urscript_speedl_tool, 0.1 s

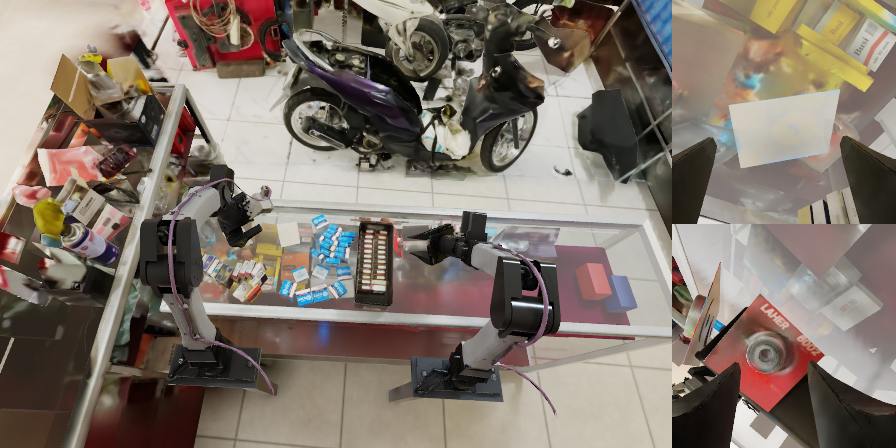R 246 957 447, -49 72 49, 20 64 -74, 47. L -285 968 489, 23 96 13, 45 2 -89, 87. Camera 1003, 1 88 47, 100 -1 0

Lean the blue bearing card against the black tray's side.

speedl(in_tool([-0.024, -0.034, -0.091, 0.18, -0.10, 0.06]), a=5) # right
rq_move(118) # right
speedl(in_tool([-0.002, 0.001, 0.010, 0.00, 0.00, 0.00]), a=5) # left
rq_move(0) # left
